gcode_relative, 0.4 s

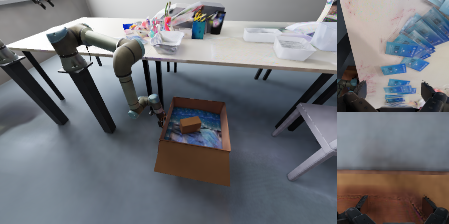R 6 -923 -509, 0 -25 -97, 100 -2 0, 87. L 416 93 274, 3 -57 -82, 100 6 0, 88. Camera -739 -1131 450, 68 15 -72, 20 -98 -2

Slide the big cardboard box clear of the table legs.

T1 G91 G1 X0.0 Y-5.6 Z5.6 A0.0 B0.0 C0.0 S87.6
T2 G91 G1 X0.0 Y0.0 Z0.0 A0.0 B0.0 C0.0 S87.3
